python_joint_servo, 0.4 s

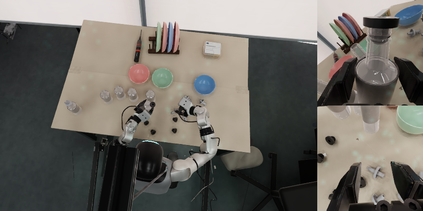R joints -62 -55 35 13 36 38 56, 349 -96 115, 24 74 -63, 93 -37 -8, 42. L joints -21 25 -13 -41 12 47 -20, 334 64 148, 87 -45 -20, -49 -74 -46, 53. Camera -32 -43 1367, 29 4 -96, 15 -99 0
right.servo_j([-1.090, -0.958, 0.605, 0.235, 0.636, 0.656, 0.977])
right.gripper.move(0.042)
left.servo_j([-0.363, 0.428, -0.234, -0.721, 0.205, 0.816, -0.343])
left.gripper.move(0.053)

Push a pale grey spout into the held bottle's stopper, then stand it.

right.servo_j([-0.940, -0.955, 0.568, 0.415, 0.539, 0.319, 0.918])
left.servo_j([-0.367, 0.360, 0.068, -0.663, -0.107, 0.745, -0.555])
left.gripper.move(0.042)
